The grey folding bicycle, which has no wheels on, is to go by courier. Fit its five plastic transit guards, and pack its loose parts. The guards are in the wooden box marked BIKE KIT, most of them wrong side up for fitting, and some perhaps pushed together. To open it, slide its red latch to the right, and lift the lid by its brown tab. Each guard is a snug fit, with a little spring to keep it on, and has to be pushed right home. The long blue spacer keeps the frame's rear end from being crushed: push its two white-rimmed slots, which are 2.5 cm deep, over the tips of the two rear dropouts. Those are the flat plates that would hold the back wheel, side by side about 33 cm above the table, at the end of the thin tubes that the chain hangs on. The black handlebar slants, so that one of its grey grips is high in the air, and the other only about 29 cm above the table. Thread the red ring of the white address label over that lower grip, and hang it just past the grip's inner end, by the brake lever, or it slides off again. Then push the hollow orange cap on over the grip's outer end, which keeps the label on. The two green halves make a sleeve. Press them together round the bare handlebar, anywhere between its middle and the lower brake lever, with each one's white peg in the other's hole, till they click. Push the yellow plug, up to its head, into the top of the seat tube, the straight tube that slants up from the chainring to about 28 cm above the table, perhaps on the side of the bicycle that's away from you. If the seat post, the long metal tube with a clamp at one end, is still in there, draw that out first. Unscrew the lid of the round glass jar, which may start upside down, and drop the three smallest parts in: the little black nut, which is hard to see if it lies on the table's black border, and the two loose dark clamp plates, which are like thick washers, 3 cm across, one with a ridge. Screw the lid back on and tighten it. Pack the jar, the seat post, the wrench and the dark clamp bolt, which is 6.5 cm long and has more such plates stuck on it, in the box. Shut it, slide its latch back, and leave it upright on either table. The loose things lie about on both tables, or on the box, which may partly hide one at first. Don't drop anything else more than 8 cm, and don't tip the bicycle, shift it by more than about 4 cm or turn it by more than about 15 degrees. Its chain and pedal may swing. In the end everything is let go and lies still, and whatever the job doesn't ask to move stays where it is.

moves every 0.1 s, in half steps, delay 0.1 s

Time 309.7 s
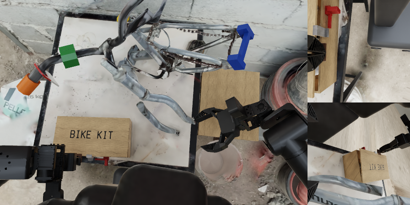C577 R530719270416547473489534594095e619680210 L426733251500600504400500503000e366651202

L500520494
L500518494496500500500e500512504
L501518492e500512502
L502518498
L502516496498500500500
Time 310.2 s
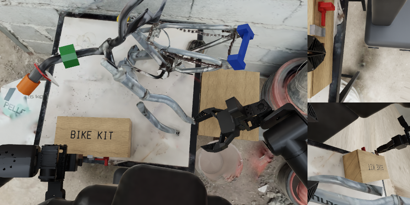C577 R530719270416547473489534594095e619680210 L426737250500600502400500504000e366652204

L500512496
L500500496496500500514
L500490496496500500510
L500484496498500500518
L500480502502500500512
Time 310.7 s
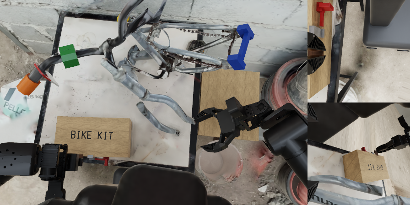C577 R530719270416547473489534594095e619680210 L426736249500600500400500504012e366652205

L500478500502500500518
L500476502502500500513
L502486504502500500509
L500496504
hold
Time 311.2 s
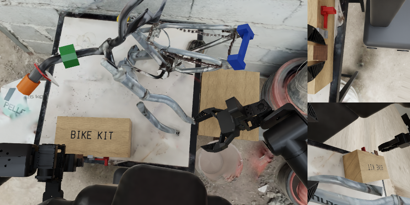C577 R530719270416547473489534594095e619680210 L426732249500600501400500503030e366652205

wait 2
L508498503500500498500e497500512
L530500506496500496500e493498542
L554504508491502493500e489498583
L570506502486504495500e491498616
L577508496482502497500e502496633
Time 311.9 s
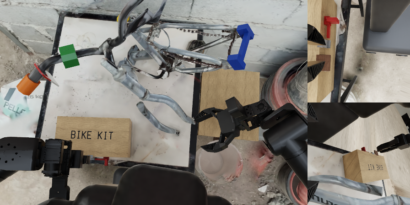C577 R530719270416547473489534594095e619680210 L436732251504600496400504503030e366651218

L575512486480502498500e515496640
L566516477482504503500e526498632
L552516472483502507500e535498619
L534512477487502509500e533496593
L519508483494502506500e524498556
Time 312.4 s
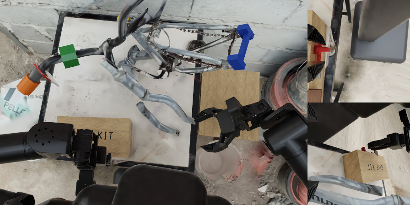C577 R530719270416547473489534594095e619680210 L451735247500598481400501503030e370650246

L507504491e510500521
L500500496
hold
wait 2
L500510496
L500518494
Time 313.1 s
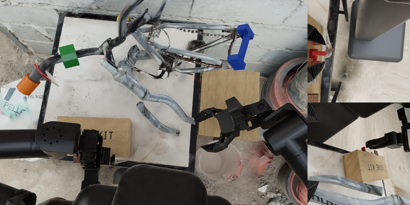C577 R530719270416547473489534594095e619680210 L452736246500598481400500504030e372650252

L499524492
L499526492
L499528492
L499528492
L492520493
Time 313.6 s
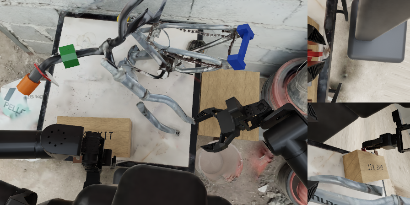C577 R530719270416547473489534594095e619680210 L452742245500598481400500504030e372652252

L484512495
L482506497
L480502498
L480502502
L480502502
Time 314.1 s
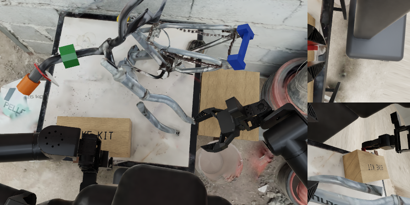C577 R530719270416547473489534594095e619680210 L448744244500598480400501504030e371652248

L480502502
L480502502
L480500502
L480500502
L496498504
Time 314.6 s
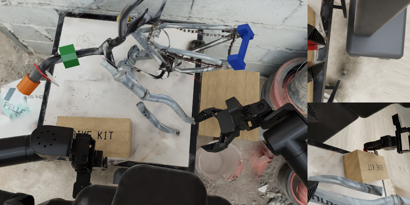C577 R530719270416547473489534594095e619680210 L444744244500598480400501504030e368652243

L510496503
L514496503
L512488503
L508480505
L506476506
